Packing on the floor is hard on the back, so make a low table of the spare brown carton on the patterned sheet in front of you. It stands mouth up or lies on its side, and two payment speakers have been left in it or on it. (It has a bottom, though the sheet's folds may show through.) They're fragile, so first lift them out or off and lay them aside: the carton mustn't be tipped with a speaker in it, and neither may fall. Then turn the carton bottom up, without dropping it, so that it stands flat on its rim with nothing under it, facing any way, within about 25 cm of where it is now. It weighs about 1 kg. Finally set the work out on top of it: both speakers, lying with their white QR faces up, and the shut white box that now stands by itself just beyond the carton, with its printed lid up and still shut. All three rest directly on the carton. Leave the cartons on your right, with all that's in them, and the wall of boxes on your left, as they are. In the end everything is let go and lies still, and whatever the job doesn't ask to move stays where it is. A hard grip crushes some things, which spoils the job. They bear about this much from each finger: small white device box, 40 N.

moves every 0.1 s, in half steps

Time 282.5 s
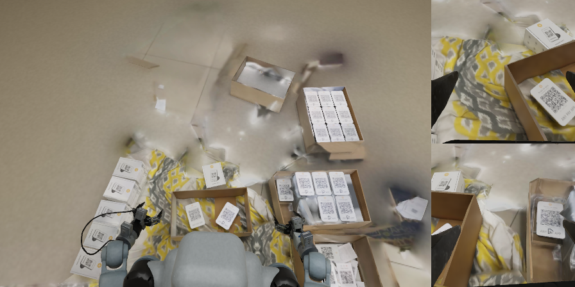C561 R580801318481558579597500523102e577750171 L420798328529556577594499465102e408756181

R474522503489500505500 L518516516494498497500
R450544506475500513500 L536532532485496496500
R419558513468498520500e601508559 L560542551481498492500e432550578
R409568516464496520500e690448597 L572548562479498490500e346496612
R402580507458496519500 L573556558475496493500
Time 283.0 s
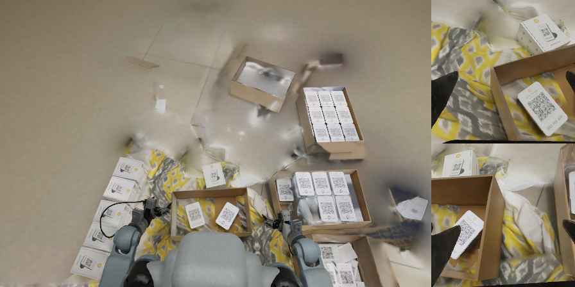C561 R564814320472573563596520519102e598750185 L431807339529565570595488471102e392761197

R405584501455500515500 L571568544469494495500e338462667
R404570509461508511500e599516662 L572566530468490498500e393488671
R407562517464514506500 L567562523468486502500
R410546518470518501500 L565552509470484503500
R412534524475522497500e448628609 L563544501472482505500e523564612
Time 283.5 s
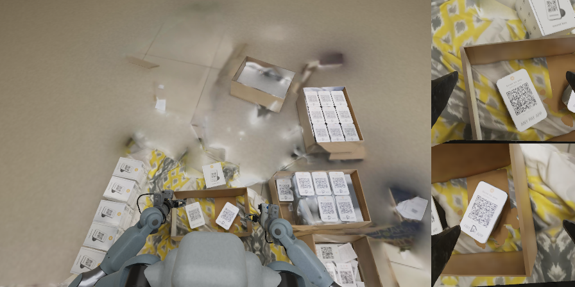C561 R543831322475589538596529496102e614760220 L446823343520583552598482490102e374764234

R412522526477530491500 L559540487471478507500e555580594
R415518528478534486500 L558540479471474509500
R416512526483532488500e412588629 L554534478473474509500
R426510523484528488500e527468722 L549530474475478507500e535528595
R444514520484524486500 L540532477477478507500e456440664
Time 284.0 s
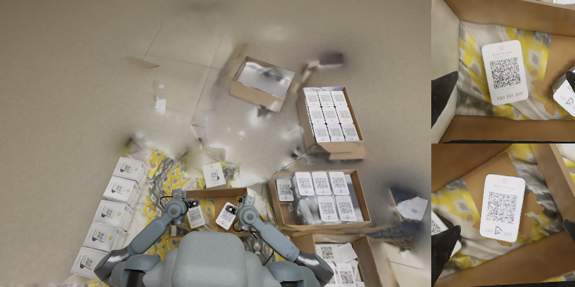C561 R523835325492596525591517463102e599779254 L460833336506595531598489518102e388780255

R467520524485524478500e533356786 L526536481479480512500
R473548525485526476500e473398724 L516562484481484514500
R475574531487526475500e431448657 L520586484481486512500
R488598521494512485500 L512610484487490508500e531508539
R499612508499504494500 L500616498494496505500e518510514
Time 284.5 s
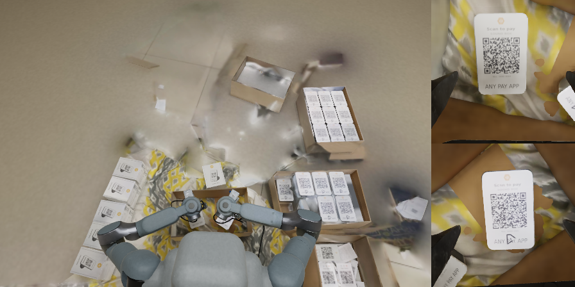C561 R515851330508598516585502447102e594765293 L465852333496598518595498531102e386771281

R507614495 L490612497
R503604492e481522494 L493604495
R506578495e486512500 L495580493
R506556495 L493560493
R502528498 L498530496
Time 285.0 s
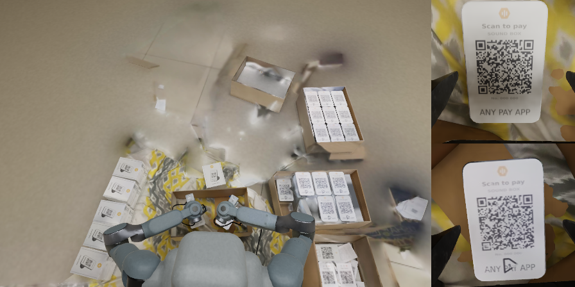C561 R516871330509598515584500446102e590769291 L464871332495598517595500532102e390774280

R500512496 L498512496
hold
hold
hold
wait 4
R494504501 L496508498
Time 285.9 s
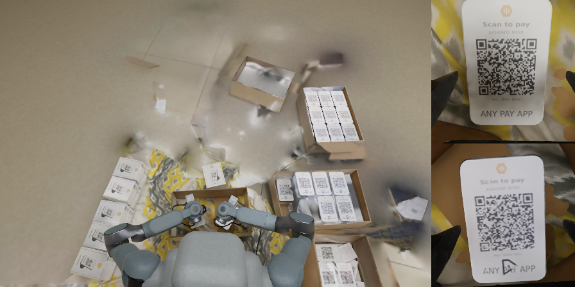C561 R516872329509598515584500446102e590770291 L464872332495599516595500531102e390775280

R488510503500498500500 L492514497
R492512501 L489516495
R500512500 L490516497
R502516500e497492510 L492518499
R500520500e495492513 L494520499
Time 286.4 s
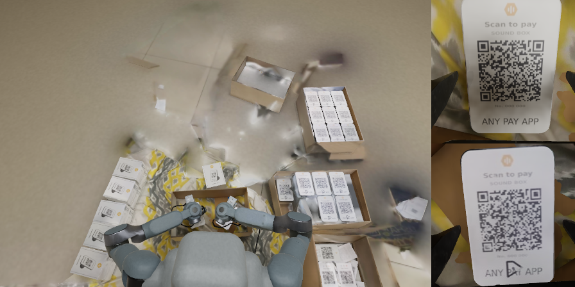C561 R514875329509598515585501447102e588770292 L463876332495598516595500531102e390775279

R504518504 L498520498
R504516504 L498520498
R502522502 L498524498e503500508
R500528500 L498528496e505502507
R502530498 L498530500
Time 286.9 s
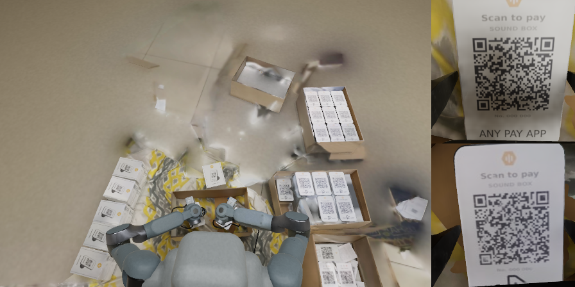C561 R514881330509598515585501447102e586771293 L463882332495599516595500531102e392776280

R500530500 L500530502
R500520498500500500480 L500520500500498500479
R502510500500500500480 L498510498500498500479
R502502500500500500460 L498502500500500500460
R502500500500500500460 L498500500500500500460
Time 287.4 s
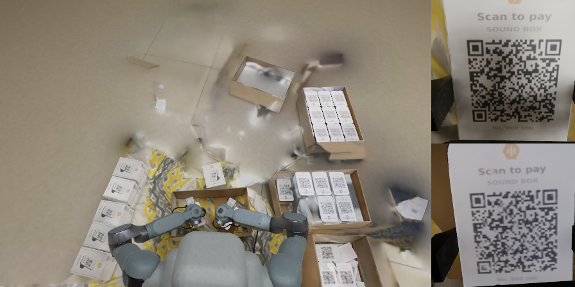C561 R514884330509598516585501447092e585772292 L463885332495599516595500531093e392776280

R504452500500500500460 L498452500500500500460
R502404500500500500460 L498404500500500500460
R495372511 L505372511
R490368515 L512366515
R493370511 L507368511
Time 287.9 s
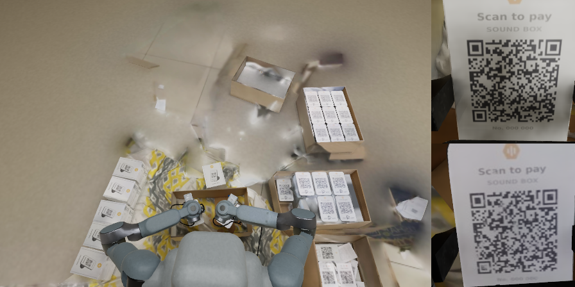C561 R515861328510598514585499447092e592764296 L462862330494599514595501531093e386770282

R493370509 L505370511
R498370514e522436538 L501372512
R502372518502498502490e522418548 L499376510
R542400552498488496490 L463396512500500502490e451386564
R575430578493478495490 L425416515499504508490e442382539
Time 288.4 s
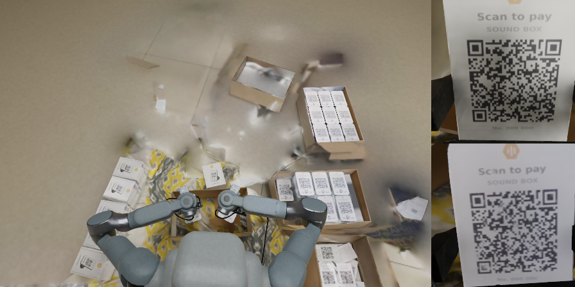C561 R519834333509599511589497454092e598749303 L458835330494599513595502531093e378755290

R606460603493478493490 L401446513495502511490
R609476608493478493490e540424501 L400466507493504509490
R613486606491476491490e529430507 L396478506493502509490
R617486609491476491490 L396478508493502509490e456434467
R615502608493476493490 L394494504493504509490e459436460
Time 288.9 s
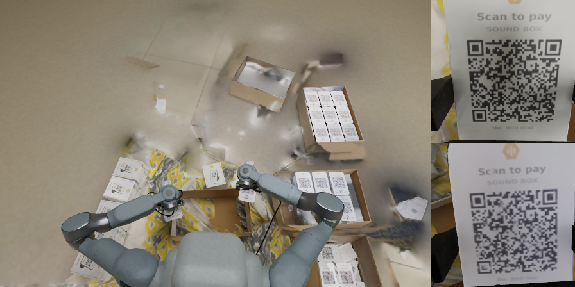C561 R545831357513599505597488479092e605735303 L433829331486599505596512527093e366737283

R613516606495476494490 L386510503495506509490
R597550592498478498490 L390548492498510502490
R582572583502482502490e481462530 L398576486502512498490
R546602549505488506490e479480527 L418610467502514496490
R538606536508492503490 L438626467505516493490
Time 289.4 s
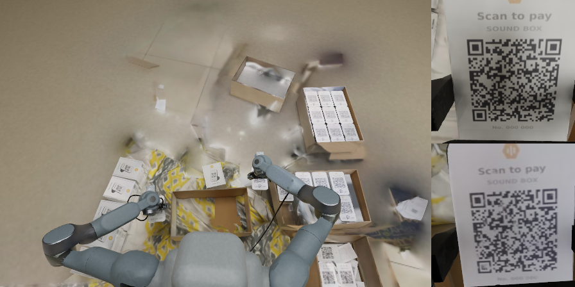C561 R562848377509599509600491498092e603731306 L411846330489599510599509514093e358729271

R512612517509496509490 L453632463505516491490
R499612506509496511490 L454626465505514491490
R499594506507498509490 L463606472505512493490
R501580506505500507490e475526509 L471590477503510494490
R501562508505500506490e475516513 L481570488504506496490
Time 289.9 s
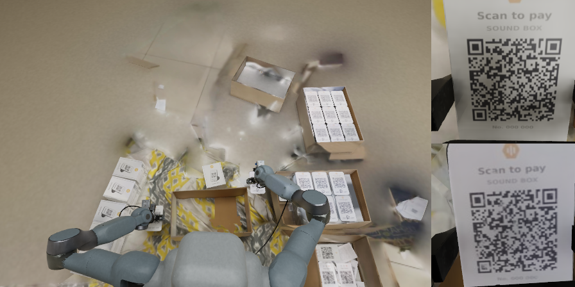C561 R561873379500599516600500501092e598742307 L404873324499599516600501502093e359733268

R507552507504500502490 L481558492502502498490e507532495
R507542507 L490544497e507532495
R504536504 L494536501
R502526504 L496528504
R503522506e481500512 L499522506
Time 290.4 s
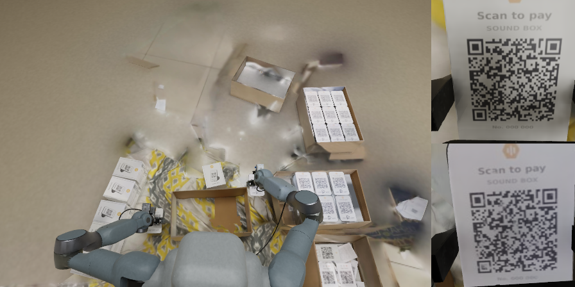C561 R562883378499599517600501500092e593747308 L403883323500599517600500501093e361739269

R503516506e483494514 L496518504
R505510507 L498514502
R505500511 L498508502
R503498508
R500498504
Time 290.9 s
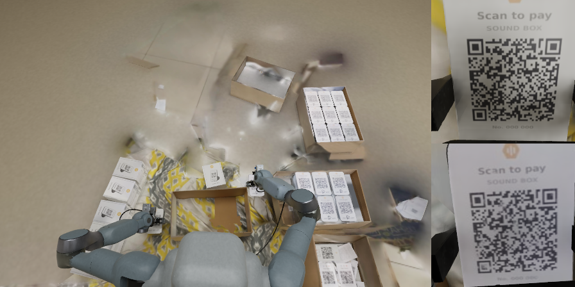C561 R562885379500599517600500500092e590747310 L402886323500599517600500501093e362741269

R500498504
R501498506
R500498504
R500498504
R500498504
R500498504
R500498504
R500498504
R500498504
R500498502
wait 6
R502498502500500500514 L500498500502502500514
R502496502500500500510 L500498500500502500510
R500492500500500500509 L497494494498500500508
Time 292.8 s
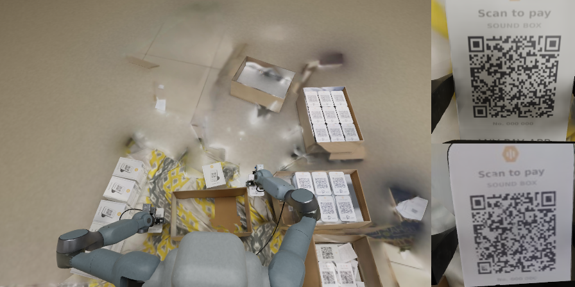C561 R562884380500598517600500500099e591746310 L403885324500598517600499500099e361740269

R500490498 L497490494
R499456490e527458503 L495456491
R498424486e546436497 L496424484
R495412489500502500500 L500408496498498502500
R480416484498506500500 L509410507496496502500
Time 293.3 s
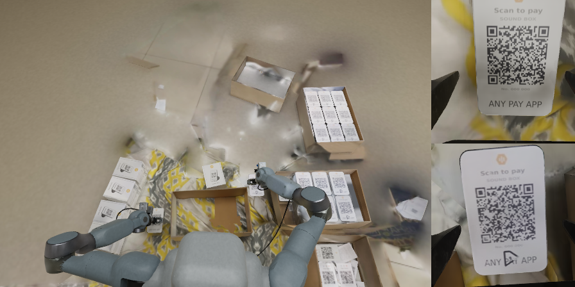C561 R563870377501599517600499497101e598736309 L402871322499599516600501502101e358732266

R464418486494514499495 L513398541493490509495
R457416491492522497495 L507388566489486513495
R449414492489526495491 L518380589491486511491
R447414490489526495493 L518384589489486511494
R441418462484514498487 L541398578485490508488e527538563
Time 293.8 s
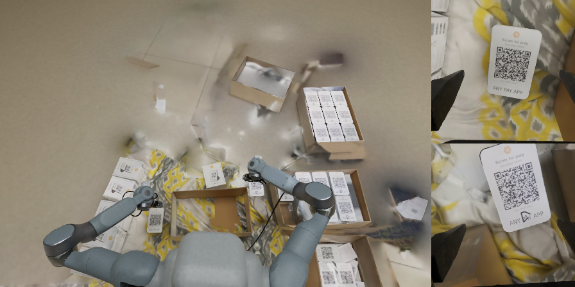C561 R553849372508600505597493476091e599728310 L404844335487599501598513514091e360731272

R444422432478502501490 L562410567482494502491e537538580
R452448401477480507487e530504476 L586460530481502490487
R465472385477464513492e544516461 L597502499482510482491
R474508380478464515490 L587540472482512482490
R474522392480466514494 L577554469486512481494
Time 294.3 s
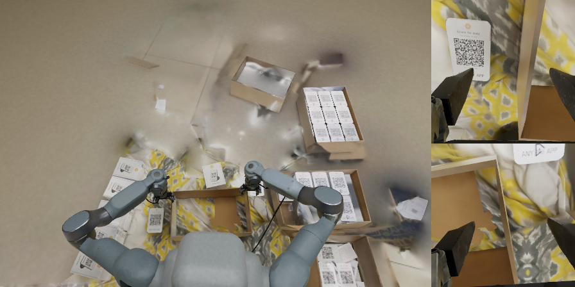C561 R544841348502599487600498498075e604728306 L427840338498599487600503508074e367740286

R486546431487480508495 L545570475489508489500e520512530
R496566464494492503500 L516576484494504497500e519510526
R498562482 L499562494
R501552488 L495550494
R499528494 L497530492
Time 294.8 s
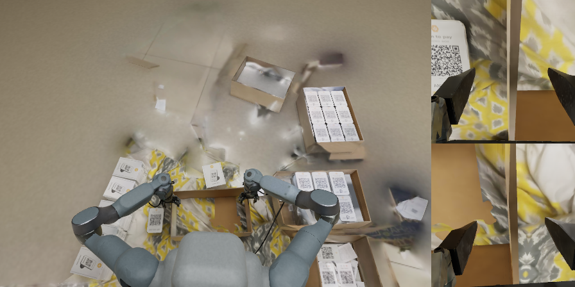C561 R543853341500599483600500504072e604733305 L432854336501599484600499505073e371743290

R499512494e493498507 L497514492e503496508
R498504496e495494507 L498504496e501492508
L496502498
L498502498
L498502496
L498502498
L498502498
L496502496
L496502496
L498502496
L498504496
L498504496
L498502496
L496502496
L496502496
L496502496
L496502496
L498502496
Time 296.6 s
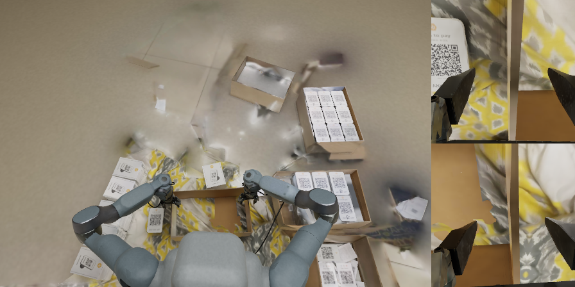C561 R543854341500599483600500504072e603733306 L432855336501599483600500505073e371742291

L498502498
hold
hold
R500502502500498500469 L500504498500500500468
R502504502500498500469 L500506498500500500468
R502504502500500500460 L500506498498500500460
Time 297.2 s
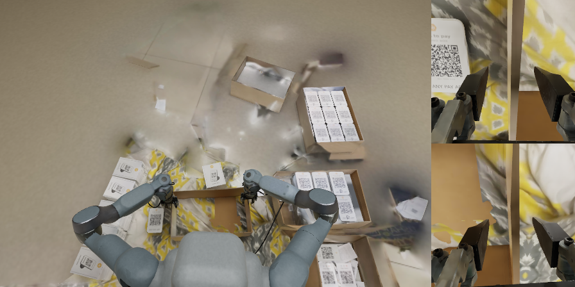C561 R543854341500599483600500505042e603733306 L431855336501599483600500505042e371742291

R502504500500500500463e493484511 L500506496498500500463e502486514
R500504498500500500463e492478515 L502504496500500500463e502482516
R504500502500500498477 L500502500500500502477
R500498502500500500492 L500500500500500502493
R498496502 L500500500500500500495
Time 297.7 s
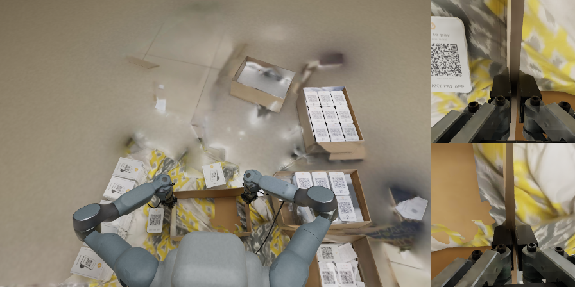C561 R544855341501598483600500505004e602730307 L431856335501598483600500506006e371739292

R498476496 L500480496502500500495
R499456492502500500500e514460498 L501460490502500500495e486464498
R498428486516500502497e543444475 L503428488516502502495e467448472
R500408482530500503497 L502410486530502503495
R500418482534500502497 L505420487534504502495
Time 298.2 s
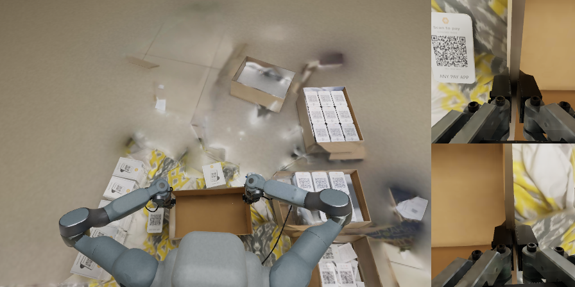C561 R544842338500600496600501504004e610722302 L431842333500600496600500506006e365732286

R497438492536500502497 L504440498534504502495
R499456508536500502497 L504458514536504502495
R499466512534500502497 L504470518534504500495
R500476516534502502497 L503480524534504500495
R498484516534502502497 L501486524534504500495
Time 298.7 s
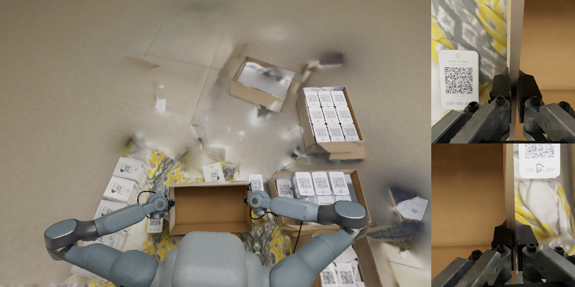C561 R544833342499596529600501503004e619720291 L431833339499596530600500503006e359727275

R498490516534502500497 L501492522532502502495
R498494516534502500497e513530472 L501494522532502502495
R500496514534502502497e511536473 L504500520534502500495
R499500510534502502497 L504502516534502500495
R500502502534502500497 L503506506532502500495
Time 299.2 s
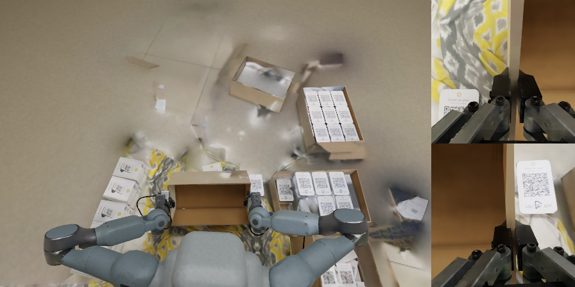C561 R544832347499581559600501501004e621728286 L431832347499581559600500502006e359728272

R500504496534502500497 L502508500532502500495
R501516488534500500497 L503518488534500500495
R500526484534500502497e490562483 L502530480534500500495e511552493
R500530466530500501497e489568477 L502532464530500501495e513556488
R499524456530500501497 L501526456530500501495
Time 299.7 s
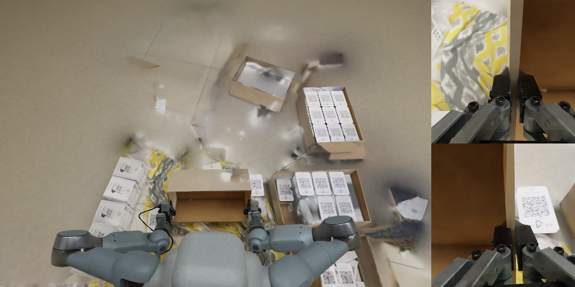C561 R544835344499558582600500501004e619740282 L432835343499558582600501501006e360737269

R500524432516500500497 L502526433516500500495
R502530409 L502532409
R499530403e511546424 L501532403
R499532407e514550410 L501534405e503532457
R502538411 L504542413e507538453
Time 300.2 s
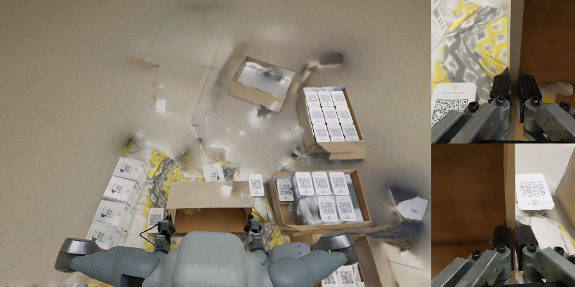C561 R544842324499553585600500502004e619752270 L432841324499553585600501501006e362745264

R500546415 L502548415
R500542432e497532440 L502544431
R501540439e500530432 L503542441
R501534452 L503534453e507524459
R500528464 L504526465e505518453
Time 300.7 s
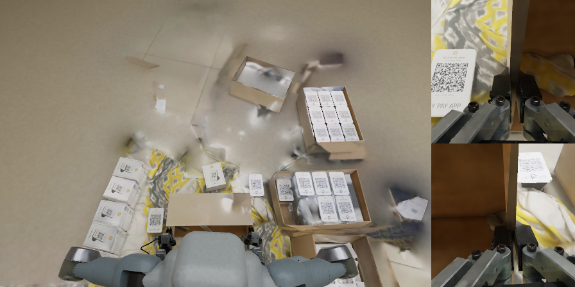C561 R544850310499554584600500501004e618758259 L432850310499554584600501501006e364751257

R499520476e499512460 L502516480
R500514482e503508453 L502512486
R503510488 L503506492
R501506492 L504502498e502504486
R501504494 L504500500e501504488
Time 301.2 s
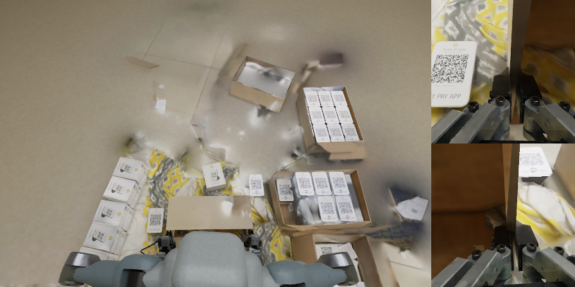C561 R544852308499554584600501501004e618760253 L432852307499555584600501501006e364753253

R502502496 L504500500
R502502496 L504500502
R502502496 L504498502
R502502496 L504498502
R502502496 L504498502
R502502496 L504498502
R502502496 L504498502
R502502496 L504498502
R502502496500500500527 L504498502502500498526
R500500496500500500527 L504498500502500498526
R500494496500500500540 L501496492500500500540
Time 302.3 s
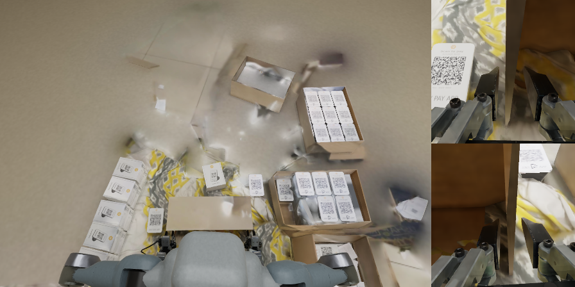C561 R544852306498555583600500502029e619759252 L433851308500554584600500501030e364752252

R502488496502500500528e506496467 L496496484498500500526e497494474
R500470464496500500526e518478450 L497478454492500503525e486476463
R501456437488500501515 L494462426487502506513
R491460439470492503512 L500468426467506510512
R486470451456488503507 L499480440453510515507
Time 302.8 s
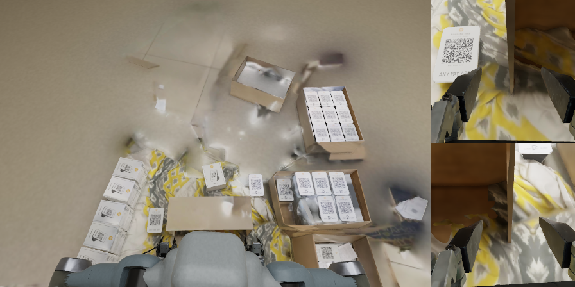C561 R544848293495569572600500506062e624751245 L432846295498567574600507497062e360745248

R483468472456488503507e538420496 L508474461453512513507e475432511
R478470480456486505505e530428495 L509478469455512513500e481444510
R482472486456486505506 L507480473455512513506
R485472494458488503500 L505480477455512513500
R484472500458486503506 L506478485457512513506
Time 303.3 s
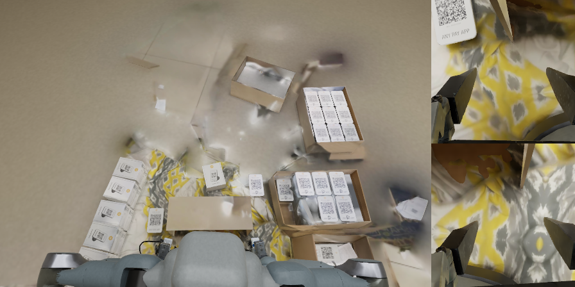C561 R540844281487594531598508517070e630736246 L433843284493592538597515481070e357734253

R484472502458486505500 L505478489457512513500
R490470515460484505507 L504476500457514509507
R493470523460482507505 L505472509457516507505
R497468543469482508507 L499470528464516502507
R502470554473484507505 L499472542467514496505
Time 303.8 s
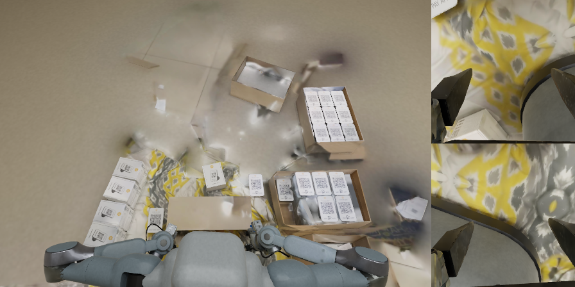C561 R537838277479597487593524526079e630732255 L434838280491600497592507461079e358734260

R504476554483490506505 L489478542477508497505
R512484553492492503500 L487484546490504497500
R513486541494492503500 L487488528489504495500
R515488541496492502500 L485488528489504495500
R516484549498492504505 L482484536489504491505e513374581
